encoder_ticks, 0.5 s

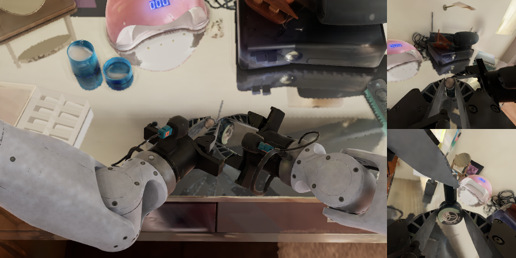R joints -28 -33 -13 -107 40 -2 -10, 441 -21 62, 59 70 -39, 80 -44 41, 44. L joints 165 60 -120 -124 -100 -41 41, 426 0 110, 76 -52 -38, -52 -85 12, 18. Camera 0 4 870, 48 3 -88, 2 -100 -2
1735,1671,1896,826,2505,2030,1929,44,3925,2731,677,635,910,1581,2512,18

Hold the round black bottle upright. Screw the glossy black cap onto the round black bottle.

1788,1666,1897,875,2514,2026,2095,0,3865,2737,774,713,1012,1618,2313,0
